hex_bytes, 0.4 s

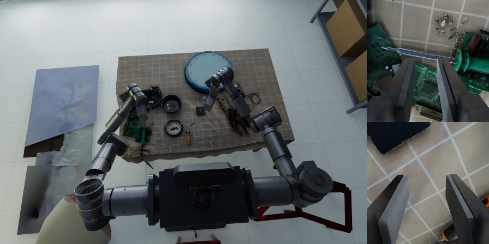R 154 1146 564, 1 100 1, 43 -1 90, 25. L -258 1098 488, 0 100 0, 24 0 -97, 15. Camera 1213, -2 93 37, 100 2 0

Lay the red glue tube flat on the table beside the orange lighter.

76AC388B6816812453B24800800800800800800D3A
